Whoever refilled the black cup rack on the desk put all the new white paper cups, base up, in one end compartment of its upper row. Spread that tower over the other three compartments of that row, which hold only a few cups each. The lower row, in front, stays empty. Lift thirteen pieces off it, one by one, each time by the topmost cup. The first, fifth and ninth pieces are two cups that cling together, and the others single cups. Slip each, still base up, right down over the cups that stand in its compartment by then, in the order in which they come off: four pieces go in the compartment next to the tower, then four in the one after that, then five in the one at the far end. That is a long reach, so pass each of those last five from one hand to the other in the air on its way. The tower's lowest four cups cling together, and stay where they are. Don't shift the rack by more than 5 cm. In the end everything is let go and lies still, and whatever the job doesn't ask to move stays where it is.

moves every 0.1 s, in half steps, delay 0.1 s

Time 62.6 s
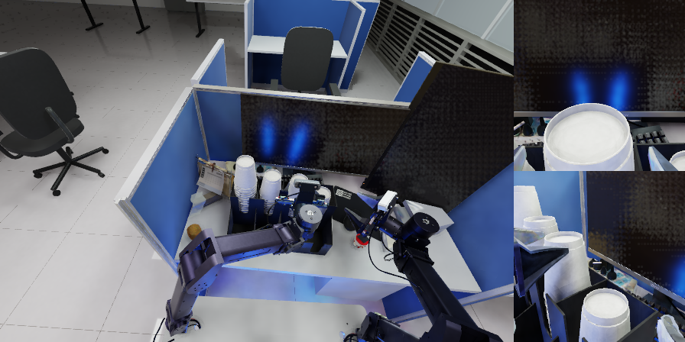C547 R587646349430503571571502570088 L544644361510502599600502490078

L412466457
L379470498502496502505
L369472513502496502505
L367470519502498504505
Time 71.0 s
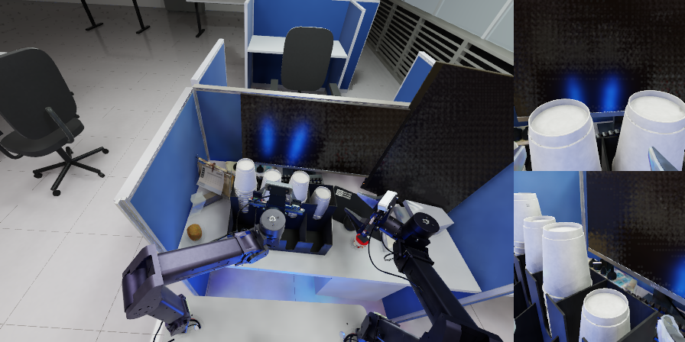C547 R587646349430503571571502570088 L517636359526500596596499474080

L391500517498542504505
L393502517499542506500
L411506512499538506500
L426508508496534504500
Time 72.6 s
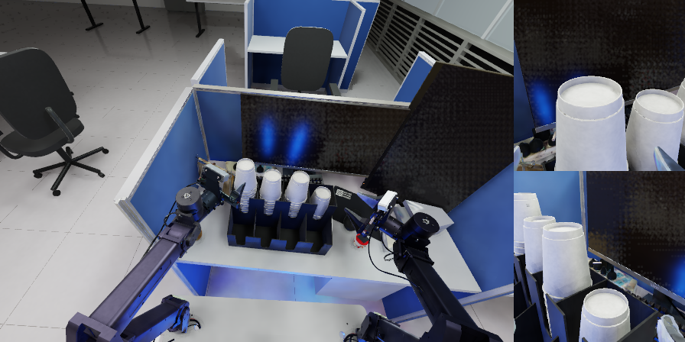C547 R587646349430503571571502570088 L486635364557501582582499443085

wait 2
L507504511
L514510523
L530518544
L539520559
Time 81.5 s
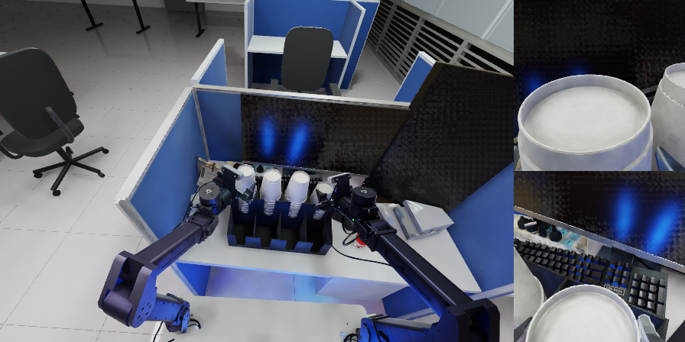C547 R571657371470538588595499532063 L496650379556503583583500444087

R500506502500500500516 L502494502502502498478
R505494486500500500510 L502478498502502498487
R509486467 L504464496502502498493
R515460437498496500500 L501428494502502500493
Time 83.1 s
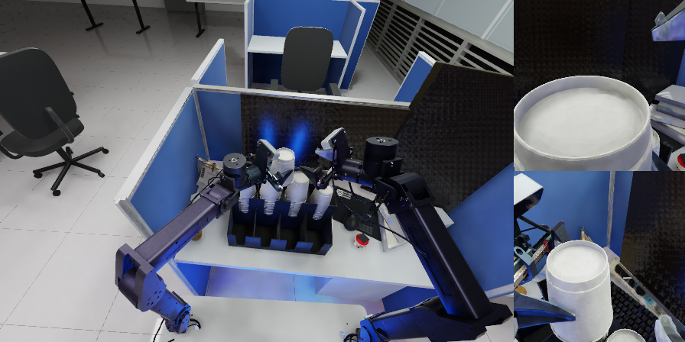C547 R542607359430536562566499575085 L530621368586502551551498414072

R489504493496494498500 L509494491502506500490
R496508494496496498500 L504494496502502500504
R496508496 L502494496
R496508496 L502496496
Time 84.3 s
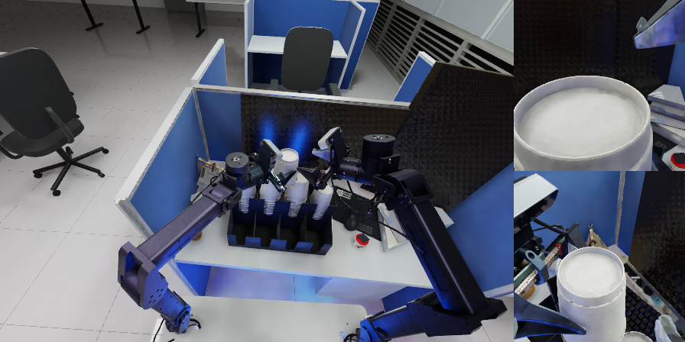C547 R541607358428537559564500577085 L531620367587502549549500413072

R466512527
R452518544 L500502500500500500490
R446518553
R458510544502504500493 L500502500500500500504
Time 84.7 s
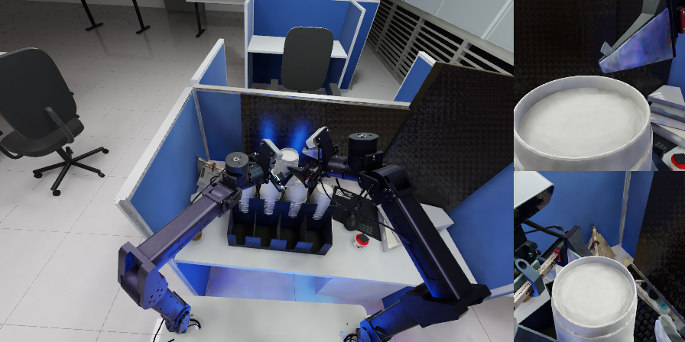C547 R532612364428539557562500578085 L531620367587502549549500413072

R472504530502504500493
R491494515502504502475
R499494506502504502478 L500500500500500500490
R502492504502504502488
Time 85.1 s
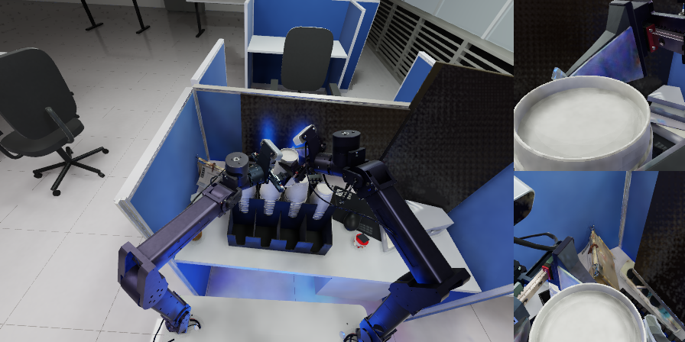C547 R529613368429539558563500578064 L531620367587502549549500413072

R500492500500502502494 L498500502500498500504
R498492500500502502494
R500494500500502502494
R500496502500502502504 L500502500498500500516
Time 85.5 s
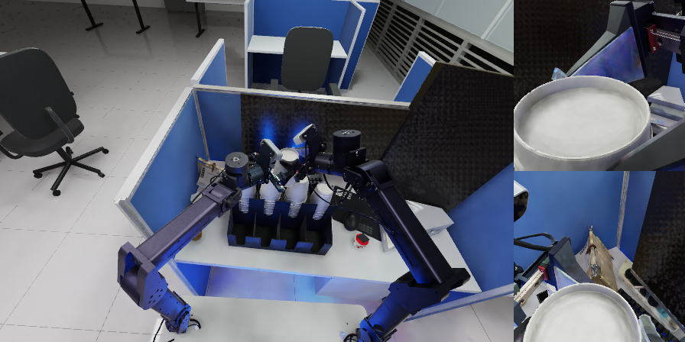C547 R529613368429539558563500578064 L531619367587501549549500413072

R500496502 L500504500498500500516
L485504491498500500511
L473502484
R524500504502508500500 L437502469500498500500
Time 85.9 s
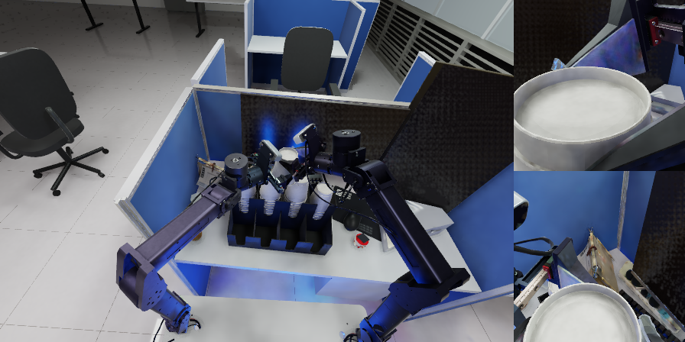C547 R529612368429539558564501577064 L528620366587502550550500413087

R545498504502516500500 L410508461500494500500
R589494508502534500500 L393528475500480500500
R628492513502548502500 L391546493500470498500
R648494515500556502500 L393560511500460498500
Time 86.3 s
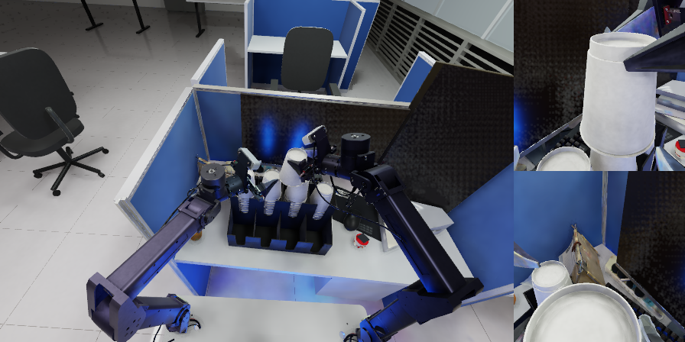C547 R543612368440538570576500565064 L509625361580502559559500420087

R650496515500556502500 L393558519500456498500
R628514515500550500500 L409546518502460498500
R605528511500540500500 L421538515502466498500
R559560507500524500500 L447524511502478498500
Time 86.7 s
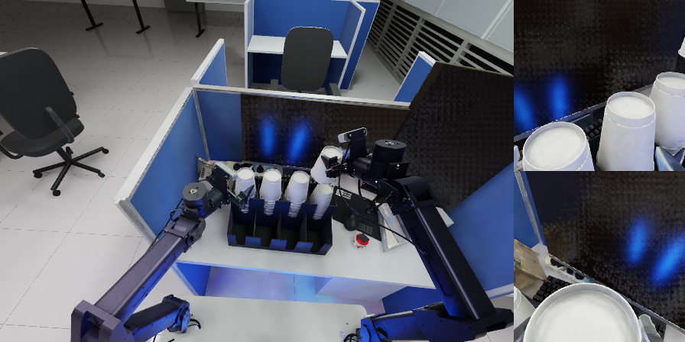C547 R568614370466538586593500537064 L491636363562502578578500438087

R526582504500512502500 L464514507502484498500
R506568503 L484504503502492498500
R502540504 L494500503
R502510504506500499500
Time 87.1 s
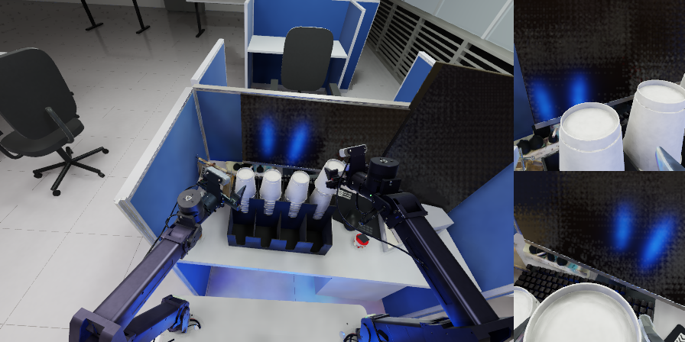C547 R572628371470539587595501532064 L486638364557501582582500443087

hold
hold
hold
hold
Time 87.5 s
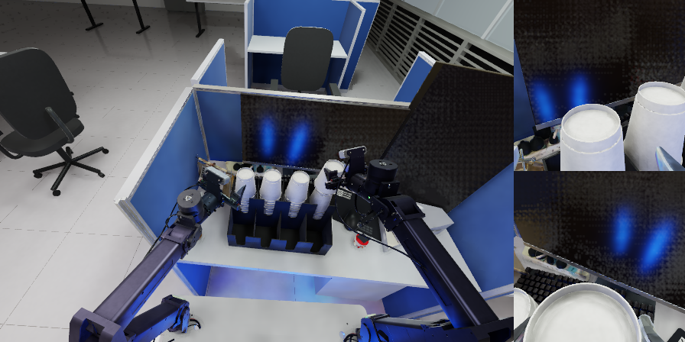C547 R572628371470538588595501532064 L486638364557501582582500443087

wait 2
R500514500 L505508508
R500528500 L509516513
R500550500 L521534530
R500564500 L530544544
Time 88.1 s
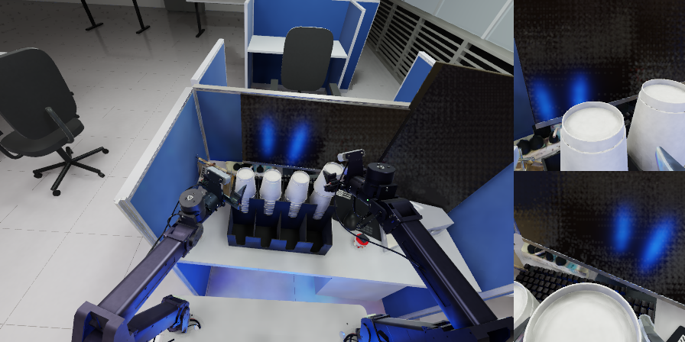C547 R572634370470539587595501532064 L488641367556501583583500444087

R498572502 L534548547
R498570502 L532540545
R498560504 L527530536
R496554504 L523522530
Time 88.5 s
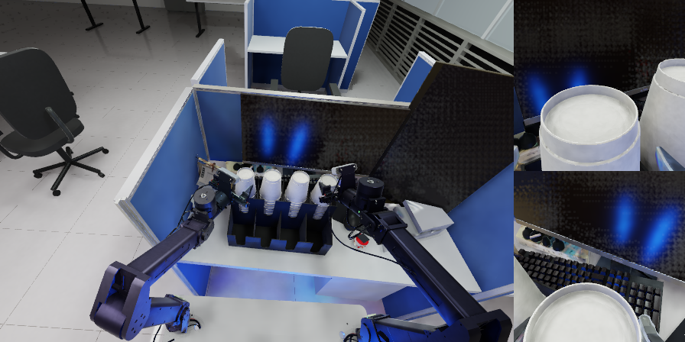C547 R572649370470539587595501532064 L494652376556503582583499443087

R496536504 L516506521
R498526504 L511502513
R498512504502500500515 L506496505502502500478
R498508502500498500515 L504494502502502500478
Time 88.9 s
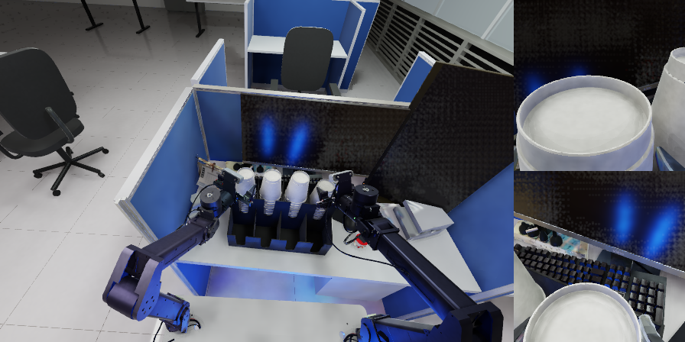C547 R571654371470538588595500532068 L496654379556502583583500444078

R505496486498500500510 L504480498502502500487
R507486469 L504470496500502500493
R513462441498498500500 L501438494500500500493
R517448418498494498500 L501414494500500500493
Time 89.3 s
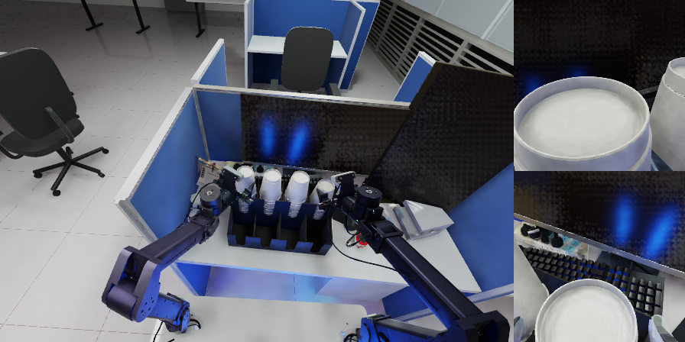C547 R573649365470536588595500532078 L496649379557501582582500443072

R484432433496482498500 L501390494
R450422458494470499500 L502382496
R418416481494460499505 L509396493496504502490
R405416490494454499505 L517414490496508502490
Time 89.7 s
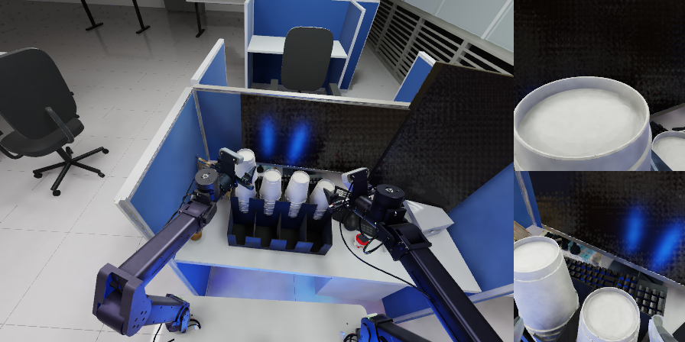C547 R567631357458535584589499545080 L497625379557499582582500443072

R399416497494454499506 L552454479494522503504
R401416496494454499500 L586480469496534502500
R413428495494458499500 L615504460496544504500
R425442492494464497500 L621504456498548502500
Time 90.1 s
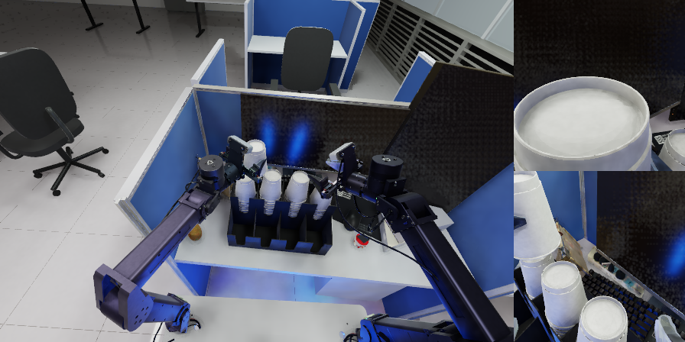C547 R549612358436535569573499568085 L510619375571501571571499429072

R447466492492474497500 L609500459500544502500
R465482493494482499500 L593498462500538502500
R484500495494490499500 L562496473502524500500
R492506495496496498500 L540498480502518500500
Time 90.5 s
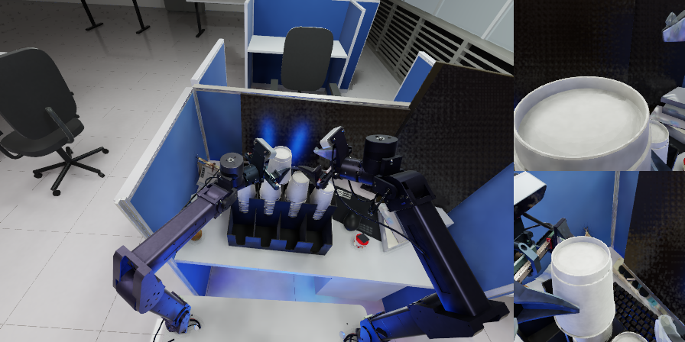C547 R542606358429536560565500576085 L528620368585502552552499415072

R496508496 L517494490502508500500
R496506498 L507490493
R498506498 L502492496
R498506498 L502494496
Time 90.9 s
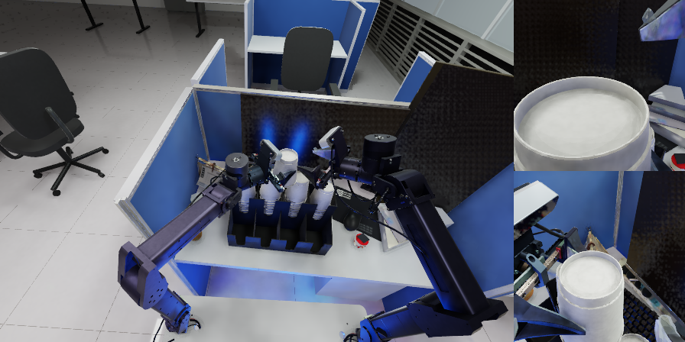C547 R541606358429536560564500577085 L530621368587502550550498413072

R498506500 L502492496
L502492498
L500494498
hold
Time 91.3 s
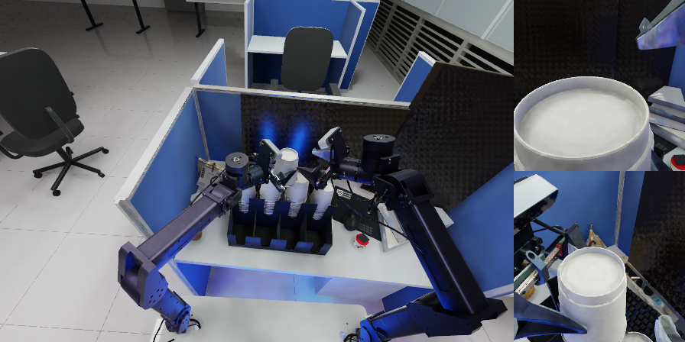C547 R541607358428537559564501577085 L531620367587501549549499413072

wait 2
R485506513
R468510527498500498500
R450518544
R442520551
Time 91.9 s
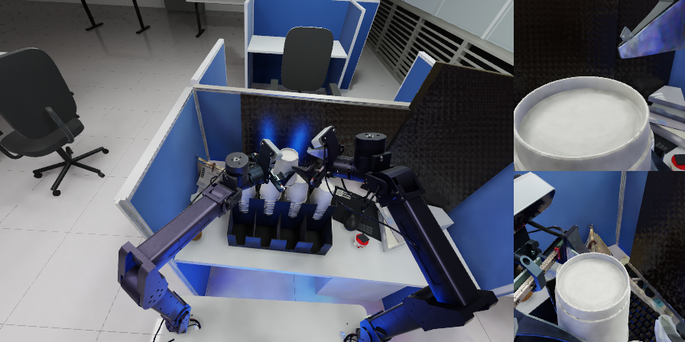C547 R536610362429539558563500577085 L531620367587502549549499413072

R455514540500500500493
R472504526502502502493
R489494513502502502475
R496492504502500502479
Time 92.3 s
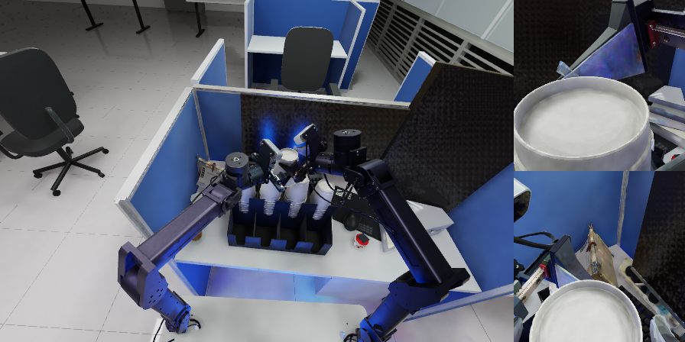C547 R529612368429540558563500577069 L531620367587502549549499413072

R500496502502500502488
R500496500500500502495
hold
hold
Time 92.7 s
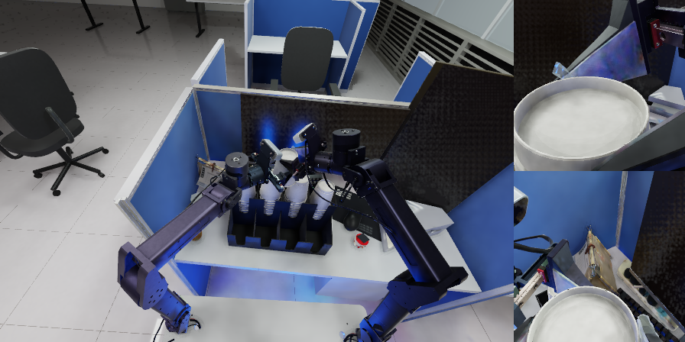C547 R529612368429540558564500577062 L530620367587502549549499413072

R500496500500500502506 L500500500500502500516
L500500498500502500516
L485500491500500500511
L469500485
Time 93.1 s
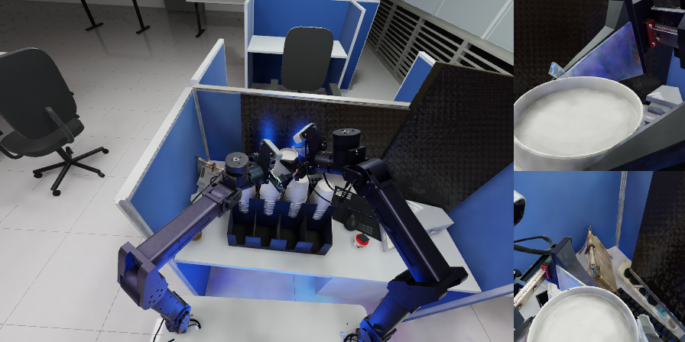C547 R529612368429540559564500577062 L530620366587502548548499413087

R518498500502506502500 L434506474498496502500
R538498503502514502500 L405518466494492504500
R581496507502530500500 L392544481487478513500
R618494514502546500500 L391568497482466522500
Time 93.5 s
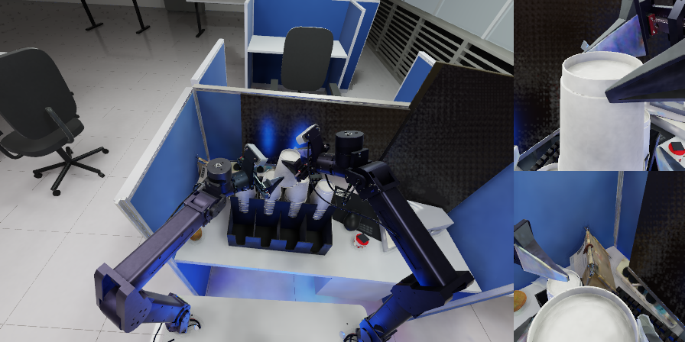C547 R535612368433539563569501572062 L514621360584504554554499416087

R640496514502554500500 L393588515474458526500
R644496514502556500500 L391594521472454528500
R630506515500550500500 L405584520476460524500
R613516512500546500500 L419574517480466522500
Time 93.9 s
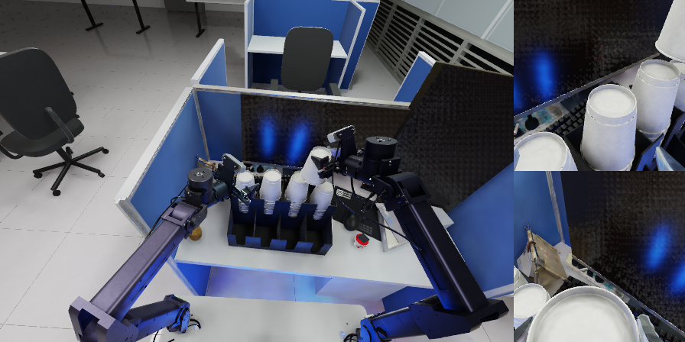C547 R562611370458538583589500545062 L494635363565525572574498433087

R573546510500530500500 L445552513485476515500
R539568505500518500500 L462536507489484511500
R514558505500508500500 L480520504495492506500
R506538505 L490514503496496504500
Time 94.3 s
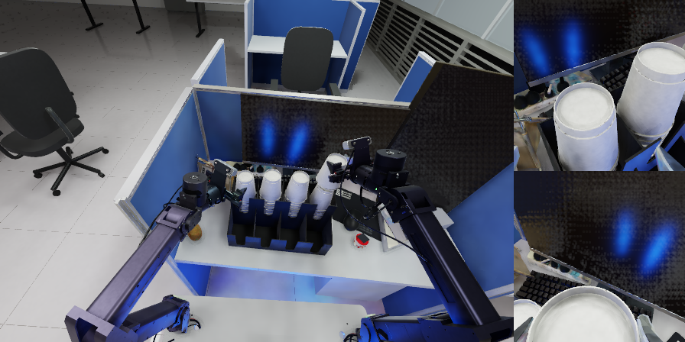C547 R571623371470540587594501533062 L486641364555534576581499442087

R504510504 L496510502
R504502502 L496510502
R504500502 L496508502
R506502499 L496508502
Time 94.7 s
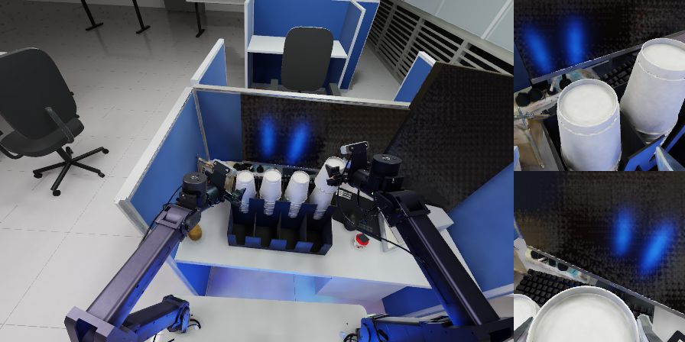C547 R571624371470538587595500533062 L486642364554534577582500442087

R504502500 L496508502
R504502502 L498506502
R504502502
hold
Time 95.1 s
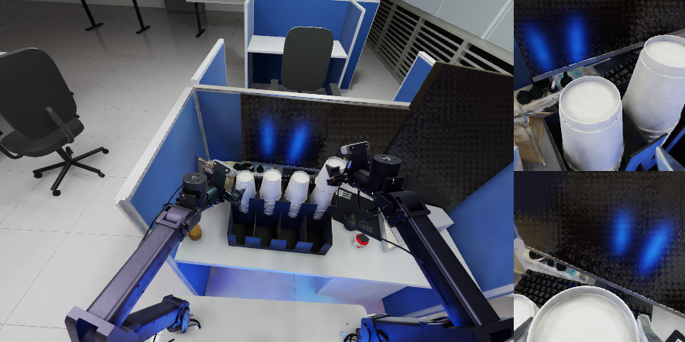C547 R572624371471538588595500532062 L486642364554535577582500443087

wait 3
R500514500 L505504508
R500526500 L509506513
R500550500 L523512532
R500562502 L532512545
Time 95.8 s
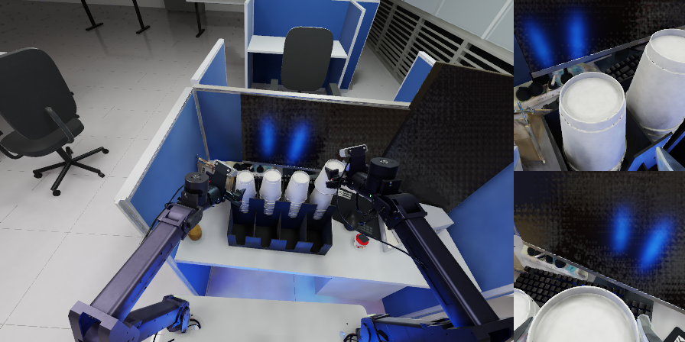C547 R572630371471539587595500532062 L487645367553537576582500443087

R500570502 L534512551504500498496
R500566502 L534506549506498497500
R498558502 L529500540506498496494
R498550504 L525498532504500496495
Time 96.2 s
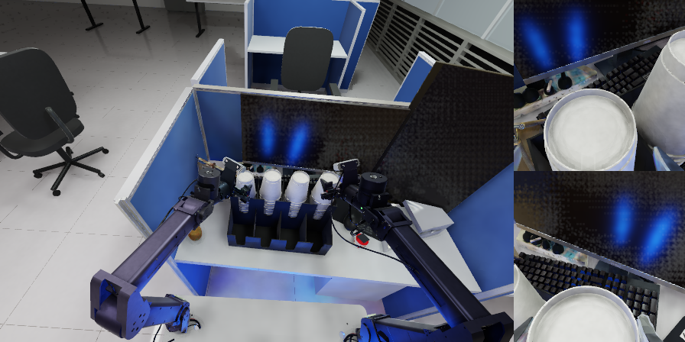C547 R572645370471540587595500532062 L493651375553538576582500443082

R498534504 L516494523
R498520502 L511492515
R496508502502498500517 L507488507504500498478
R498506500500498500517 L504486504504500498478
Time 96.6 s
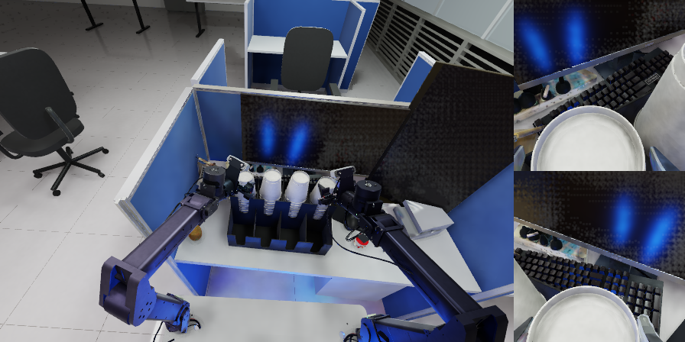C547 R572649371471538588595500532068 L495652378553538576582500443070

R504494482498498500510 L504474500504500498488
R509482465 L504462498504500498494
R511456435500494502500 L504428496502500498494
R507444415502490502500 L501404494502500498494
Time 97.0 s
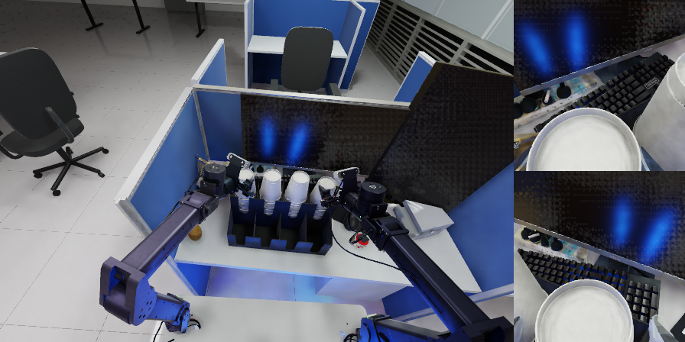C547 R574644365470537588595500532078 L495646378553537576582501443064

R464436433509472507500 L501378494502500498504
R421438463515458513500 L502376496
R389436487521446516507 L507384493
R377424494530442520507 L511400491494504501500
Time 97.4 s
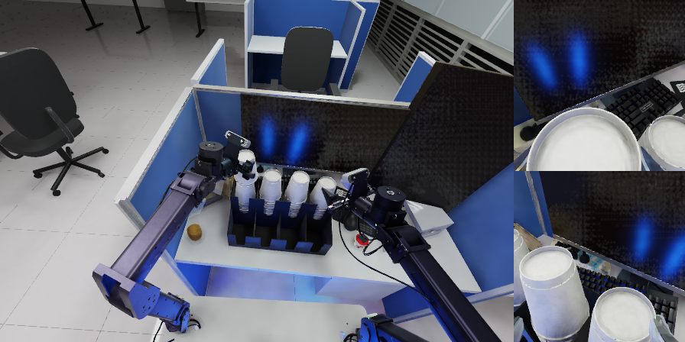C547 R563632357451526583586503551081 L496620379553533578582502443064

R387426498530446520506 L544440480494518501500
R399434497526452518500 L576470467496530500500
R429452496517466513500 L611496456496544500500
R451466496513476509500 L624500451498550500500
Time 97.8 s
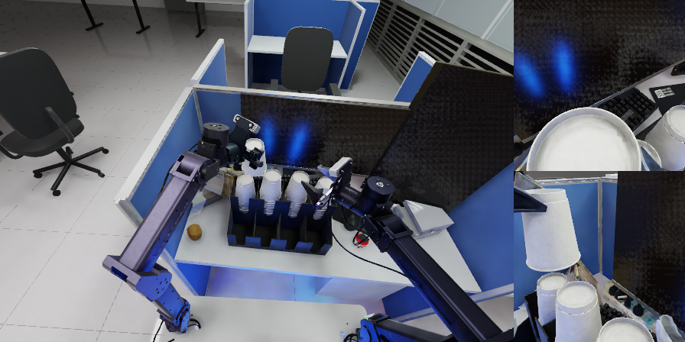C547 R545621358426507567568501574086 L508612375565536568572500431064

R476482498506488505500 L615500454500546500500
R488492497502494502500 L599498459500540500500
R496498496 L566496470502528500500
R496498498 L542496478502520500500
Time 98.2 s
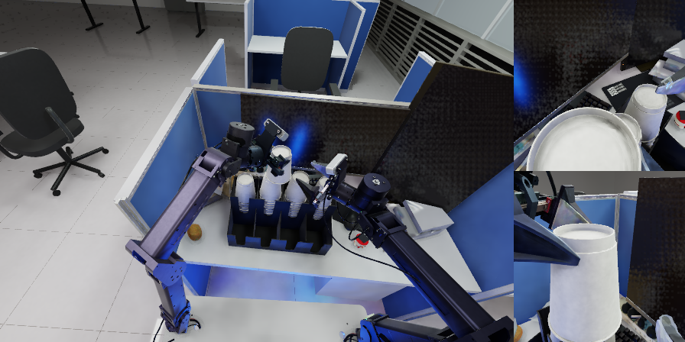C547 R542618358424503565565500576086 L527613368579537549553500415064

R496500498 L521494486502510498500
R496500498 L509492491
R496502498 L503492494
L504490496
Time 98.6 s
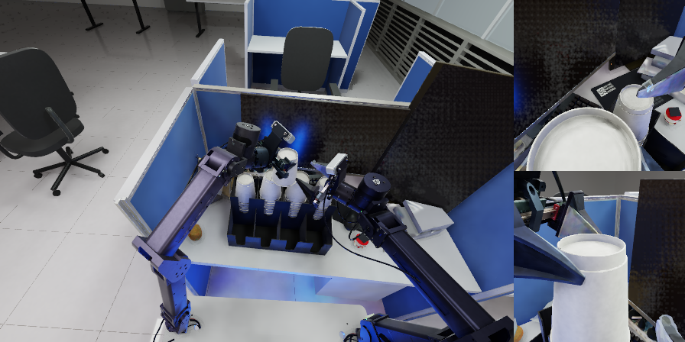C547 R542618357423503564564500577086 L530613367580537546550500413064

L504490496
L503490494
L502490496
L502494496
